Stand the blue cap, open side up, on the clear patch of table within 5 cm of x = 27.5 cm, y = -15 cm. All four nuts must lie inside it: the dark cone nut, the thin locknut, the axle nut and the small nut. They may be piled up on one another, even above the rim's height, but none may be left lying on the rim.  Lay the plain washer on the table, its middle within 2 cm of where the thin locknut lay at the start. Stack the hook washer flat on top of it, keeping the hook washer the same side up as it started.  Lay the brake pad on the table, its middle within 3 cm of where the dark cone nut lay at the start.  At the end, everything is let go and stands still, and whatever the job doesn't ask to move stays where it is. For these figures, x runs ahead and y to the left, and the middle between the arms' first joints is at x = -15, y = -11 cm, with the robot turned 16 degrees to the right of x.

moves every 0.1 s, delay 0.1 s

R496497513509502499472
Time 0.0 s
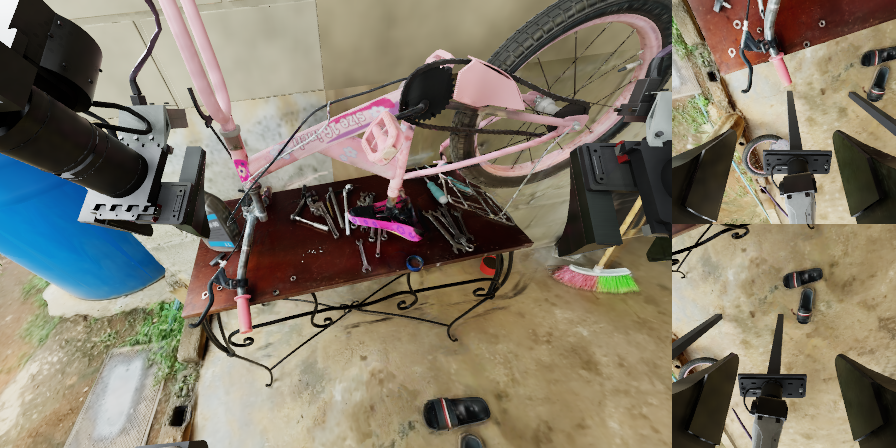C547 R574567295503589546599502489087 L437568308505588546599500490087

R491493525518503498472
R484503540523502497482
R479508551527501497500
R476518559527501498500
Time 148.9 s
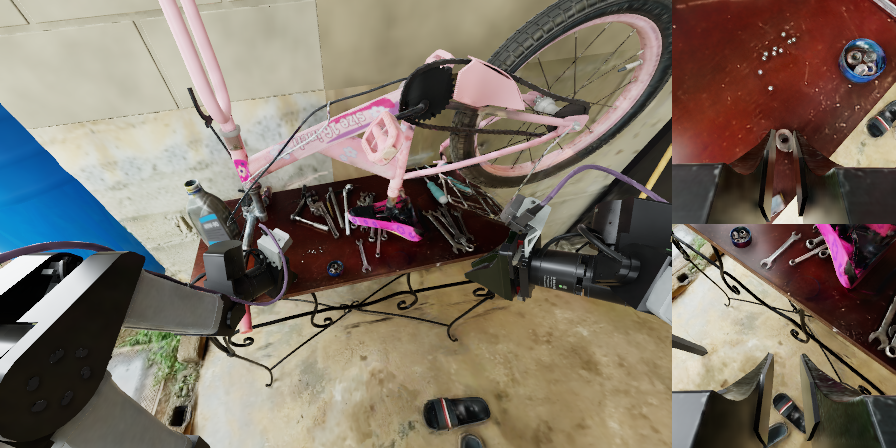C547 R554606315430542558564501577023 L463639337550545574582501443015

L498503500499499501500
L499505496
L499506495498500500500
L499506496
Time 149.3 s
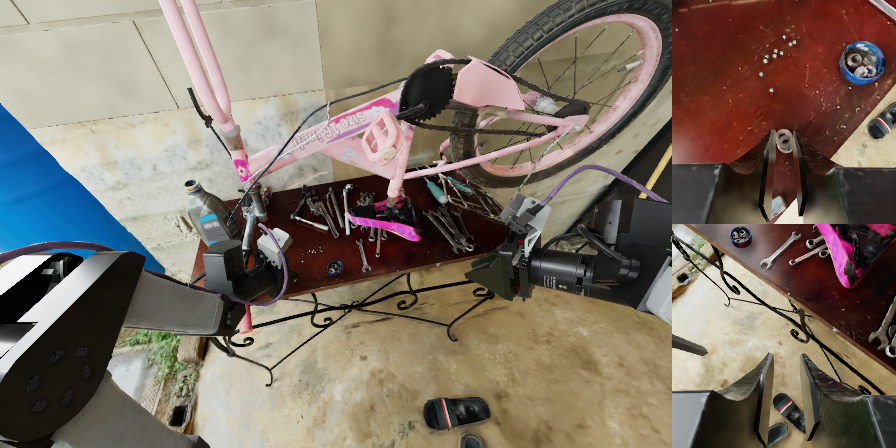C547 R554606315430542558564501577023 L463639337550544574582501443015

L499504498
L498503499
L498502499
L498502499
L498502499
L498502499
L499502499
hold
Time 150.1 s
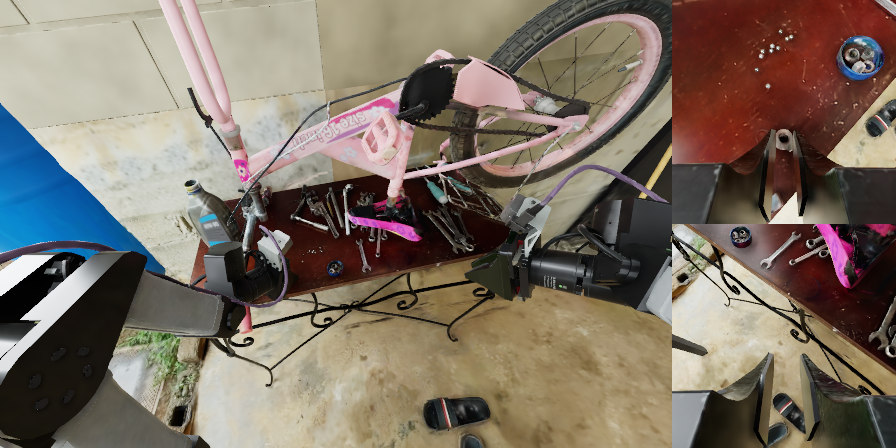C547 R554606315430542558564501577023 L463640336551545573582500443015

hold
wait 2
L500500500500500500514
L500500500500500500514
L500500500500500500510
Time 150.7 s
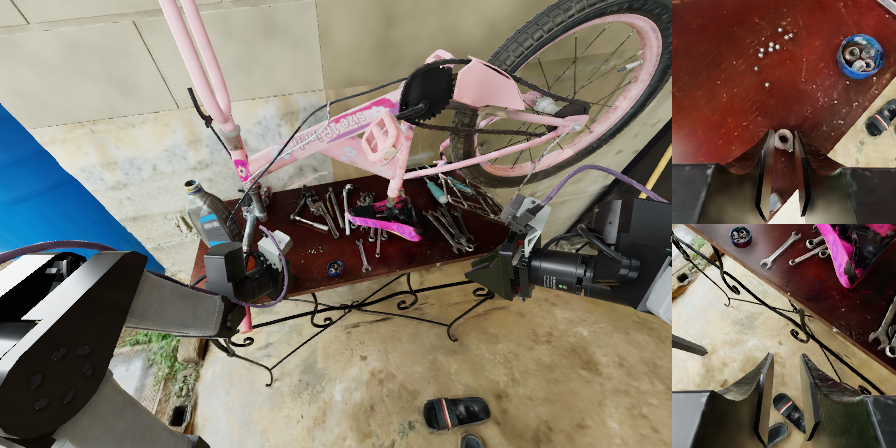C547 R554606315430542558564501577023 L463640336551545573582500443023

hold
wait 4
L500487498497500501500
L500474496495501501500
L492465487494502503500
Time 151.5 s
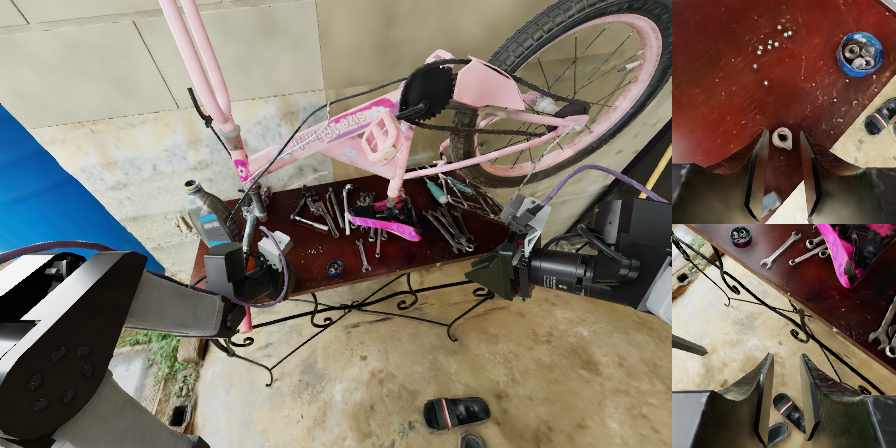C547 R554606315430542558564501577023 L463640335551547572582499443028

L484459481495504506500
L475463462491505507500
L470470446487506507500
L467468438487506507500
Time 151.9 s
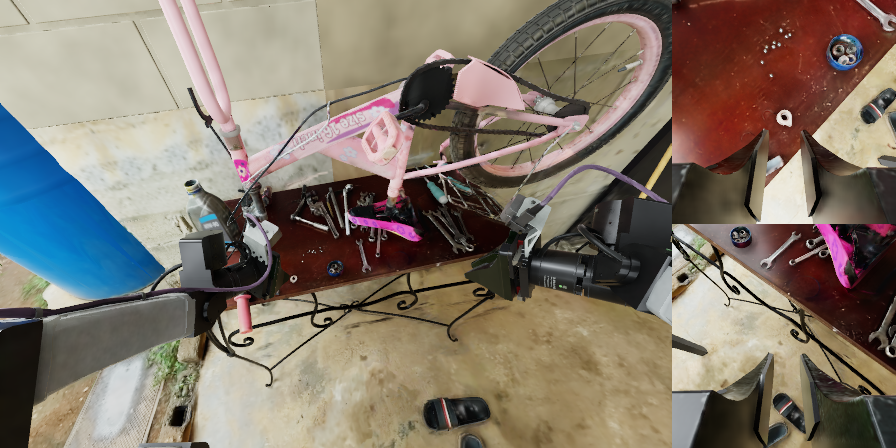C547 R554606315430542558564501577023 L458628329550551570582500442028

L468464435488506506500
L471463442490506506500
L475463447492506505500
L480468455493505504500
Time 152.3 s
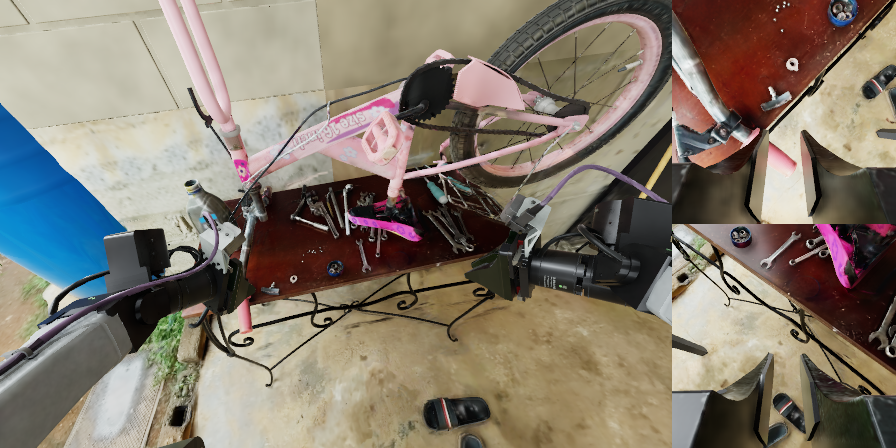C547 R554606315430542558564501577023 L444616314545559567582502443028

L483471461494504504500
L488474472497503503500
L489474482500502503500
L497490490499502500500
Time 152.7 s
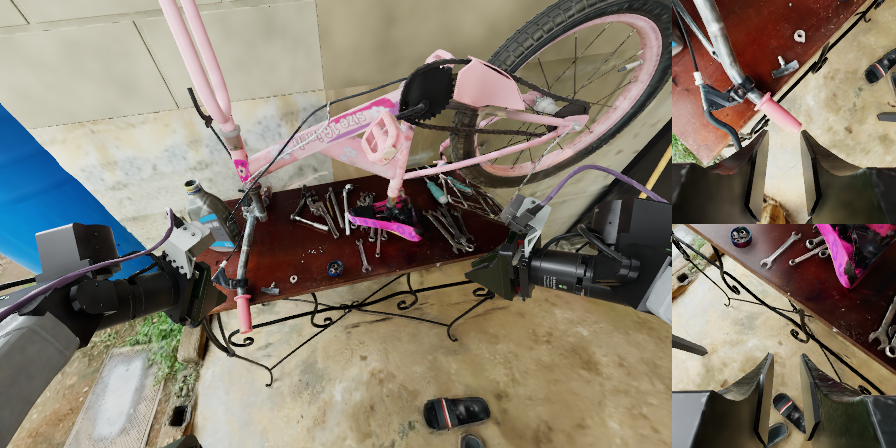C547 R554606315430542558564501577023 L436608306542563565583503444028

L503503494497502498500
L506505495497502497500
L506504495497502497500
L505501495
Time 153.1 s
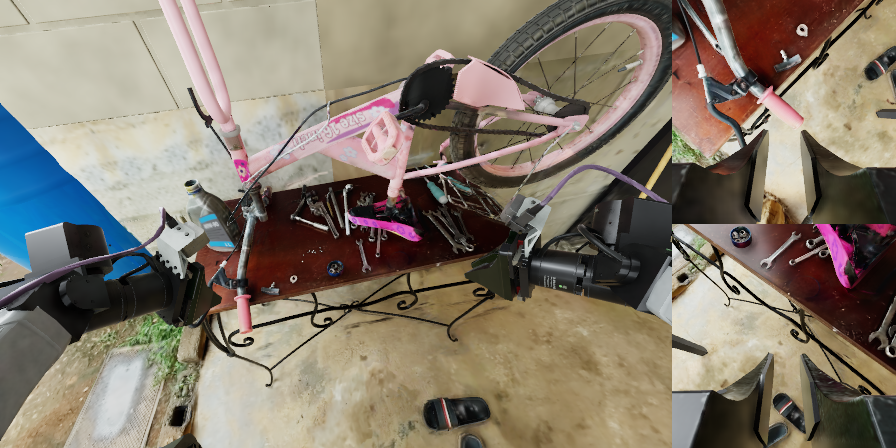C547 R554606315430542558564501577023 L435609306541564564583502444028

L505499496
L505499495
L505499495
L504499495
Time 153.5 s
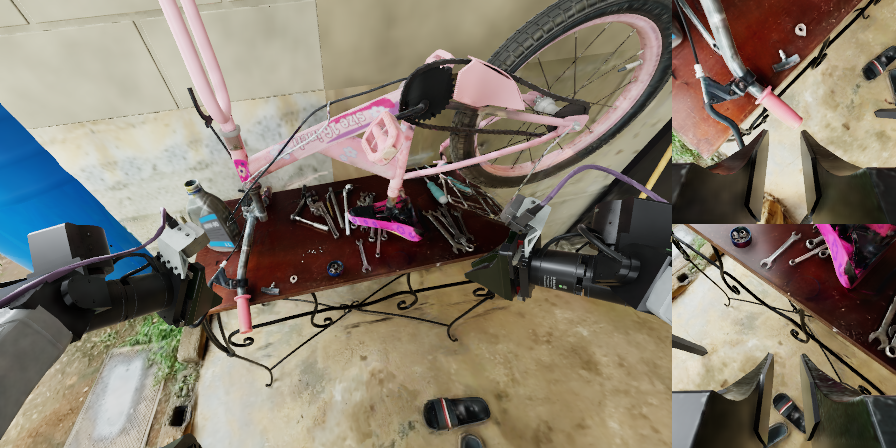C547 R554606315430542558564501577023 L435609306542564564583501444028

L503499495
L503500496
L502499497
L501499498
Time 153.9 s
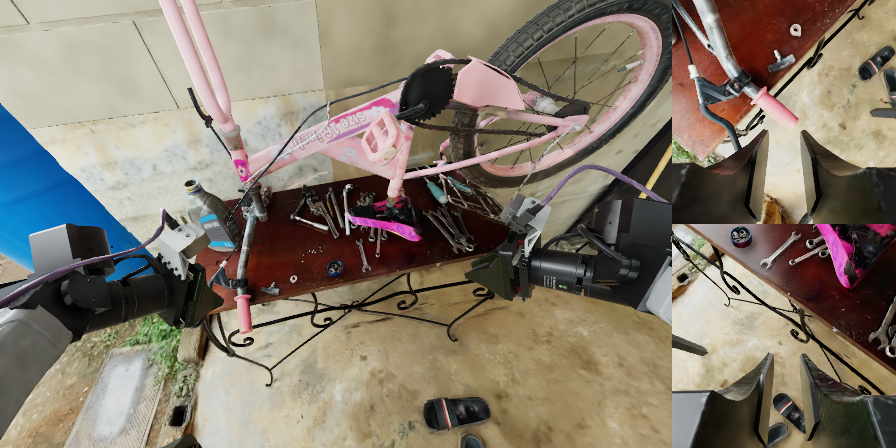C547 R554606315430542558564501577023 L436609305544564563582500443028

hold
L500498500
hold
hold
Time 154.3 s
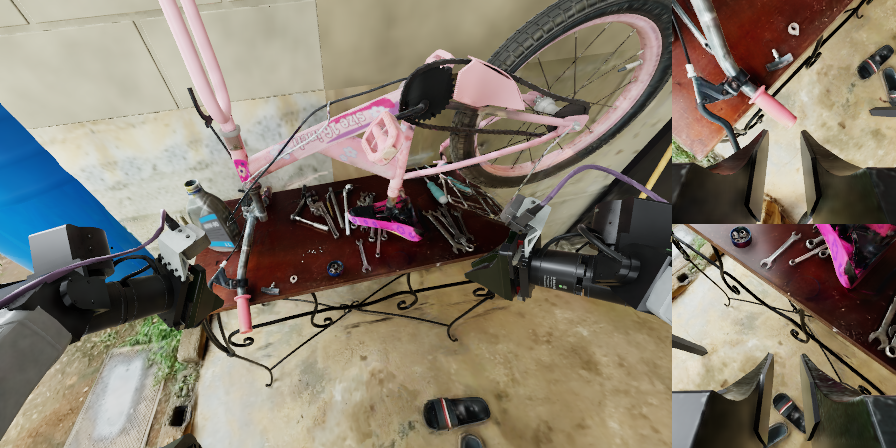C547 R554606315430542558564501577023 L436609305544564563582499443028

hold
hold
hold
hold
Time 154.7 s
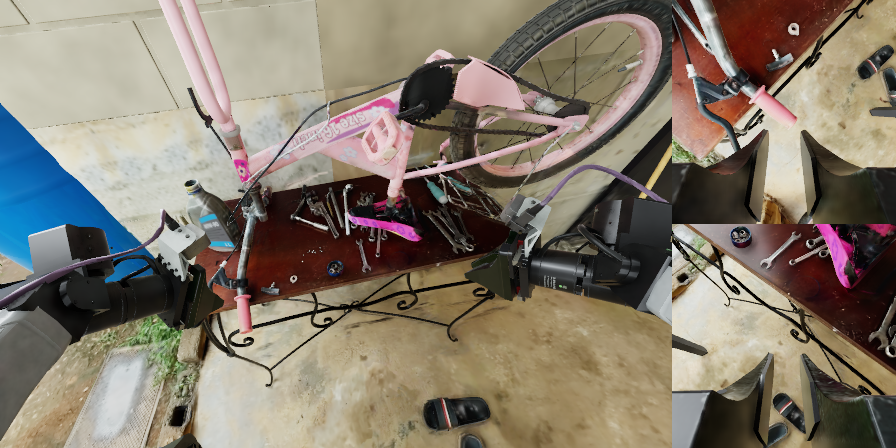C547 R554606315430542558564501577023 L436609305544564563582500443028

hold
hold
hold
hold
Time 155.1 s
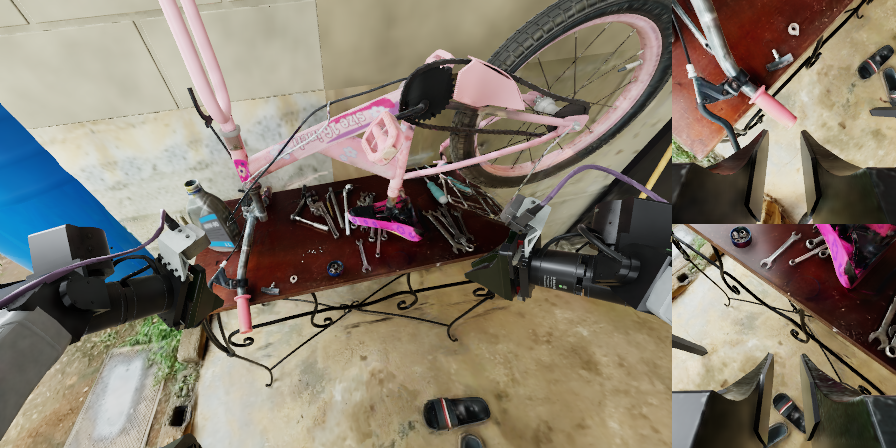C547 R554606315430542558564501577023 L436609305544564563582500443028

hold
hold
hold
hold
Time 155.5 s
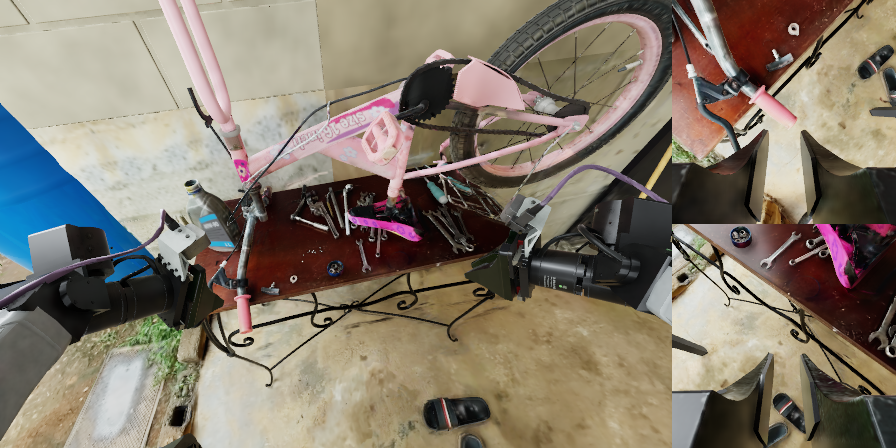C547 R554606315430542558564501577023 L436609305544564563582500443028

done
